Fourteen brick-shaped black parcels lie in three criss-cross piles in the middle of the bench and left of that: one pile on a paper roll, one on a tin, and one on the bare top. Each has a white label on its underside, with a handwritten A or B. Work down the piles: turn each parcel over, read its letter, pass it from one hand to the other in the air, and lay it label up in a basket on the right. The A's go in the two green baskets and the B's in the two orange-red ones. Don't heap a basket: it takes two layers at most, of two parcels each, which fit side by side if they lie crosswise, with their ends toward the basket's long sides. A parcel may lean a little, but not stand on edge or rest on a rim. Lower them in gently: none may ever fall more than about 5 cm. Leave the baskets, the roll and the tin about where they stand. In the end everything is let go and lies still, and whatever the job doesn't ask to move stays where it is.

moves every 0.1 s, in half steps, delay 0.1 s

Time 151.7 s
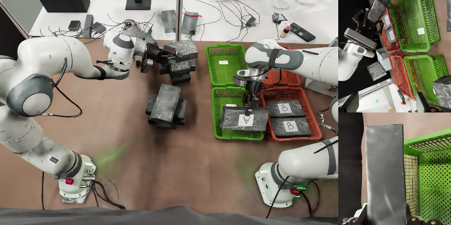C564 R597726357485570430502571570048e634612309 L512691416592538499464589527080e393615327

L445492533490486497500
L445492533490486497500
L445494533490486497500
L445494533490486497500
L445492533490486497500
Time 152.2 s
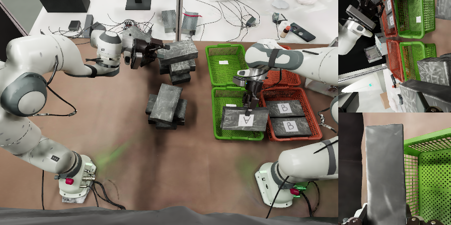C564 R597726357485570430502571570048e634612309 L497689427593536509463592513080e388613325

L446492534490484497500
L445494533490484497500
L445494533490486497500
L451494530492488498500
L459494525493490496500
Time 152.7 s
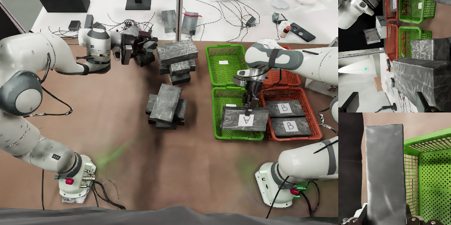C564 R597726357485570430502571570048e634612309 L483687437592535519465594500080e385613324

L470498517494492499500
L483498506
L486498504498496499500
L484498507497496498500
L481500510496496500500
